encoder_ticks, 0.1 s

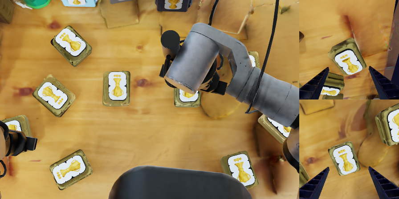R joints -67 -29 61 -86 -57 90 -11, 383 -74 87, 12 -7 -99, -21 -98 5, 90. L joints 9 9 25 -133 19 109 -69, 213 360 73, 13 5 -99, 9 99 6, 91. Camera 136 10 1130, 19 2 -98, 9 -100 0
1287,1713,2745,1073,1396,3072,1917,90,2152,2145,2335,529,2264,3289,1262,91

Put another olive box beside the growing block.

1322,1688,2696,1076,1400,3072,2064,92,2154,2174,2312,534,2277,3288,983,92
